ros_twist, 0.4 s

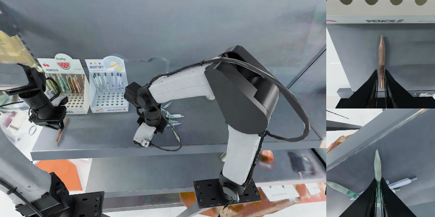R 245 -30 18, 11 -5 -99, 51 86 1, 9. L 288 342 29, 0 1 -100, -3 -100 -1, 15. Camera -84 -1 565, 62 -11 -77, -11 -99 5

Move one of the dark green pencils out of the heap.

right_twist: {linear: {x: 0.027, y: 0.062, z: 0.089}, angular: {x: 0.30, y: -0.03, z: -0.65}}
right_gripper: {position: 0.000}
left_twist: {linear: {x: 0.003, y: 0.000, z: 0.089}, angular: {x: 0.08, y: -0.22, z: 0.00}}
left_gripper: {position: 0.014}
